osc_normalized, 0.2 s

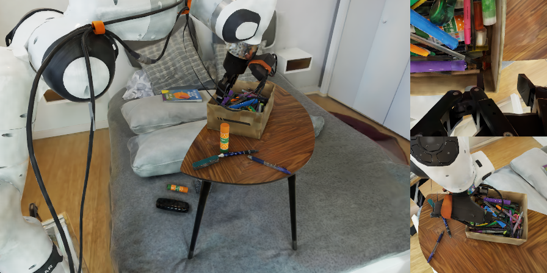R 656 93 141, -13 30 -95, -87 -48 -3, 42. Camera 146 -535 557, 46 67 -58, 81 -58 -2

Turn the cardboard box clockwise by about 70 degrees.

[-0.002, 0.004, -0.007, -0.007, -0.001, 0.013, 0.00]
